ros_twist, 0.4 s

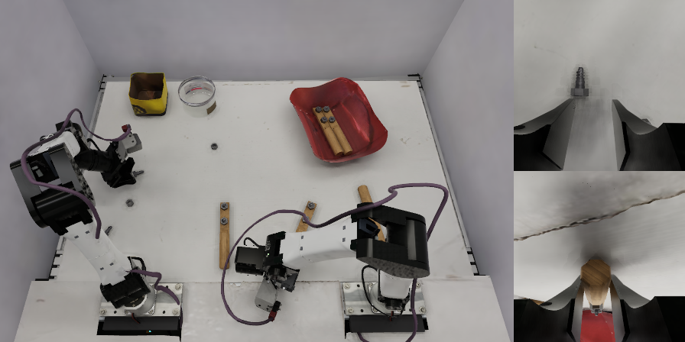R 116 -79 21, 20 -16 -97, 41 91 -6, 27. L 349 387 45, 31 -58 -76, -87 -50 3, 42. Camera -164 18 978, 49 0 -87, -1 -100 0

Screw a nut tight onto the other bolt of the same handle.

right_twist: {linear: {x: 0.000, y: 0.000, z: 0.000}, angular: {x: 0.00, y: 0.00, z: 0.00}}
right_gripper: {position: 0.000}
left_twist: {linear: {x: 0.004, y: 0.012, z: -0.025}, angular: {x: -0.01, y: 0.00, z: 0.01}}
left_gripper: {position: 0.043}
